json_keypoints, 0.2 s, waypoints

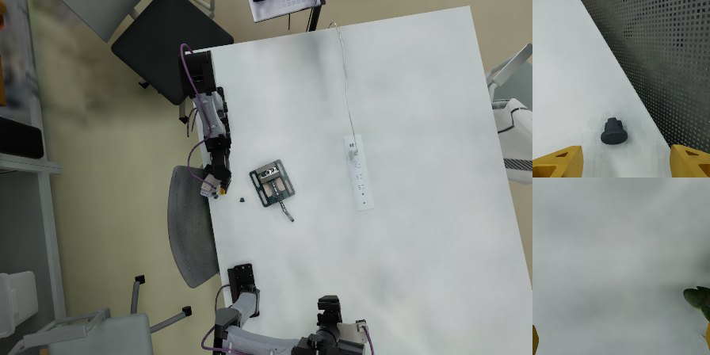R 275 -397 299, 43 1 -90, -1 -100 -2, 93. L -58 48 39, -35 -66 -67, -89 46 2, 45. Camera 127 -18 1262, 1 7 -100, 99 -17 0
{"right": {"points": [223.8, -397.7, 407.7, 276.0, -340.0, 300.3, 274.5, -453.0, 298.3]}, "left": {"points": [-15.3, 126.6, 119.0, -86.5, 62.7, 39.7, -28.8, 32.8, 38.6]}}

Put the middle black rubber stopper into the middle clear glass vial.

{"right": {"points": [223.8, -397.7, 407.8, 276.0, -339.8, 300.5, 274.5, -452.8, 298.4]}, "left": {"points": [-23.7, 114.9, 100.1, -87.9, 44.7, 20.1, -27.3, 20.5, 19.3]}}
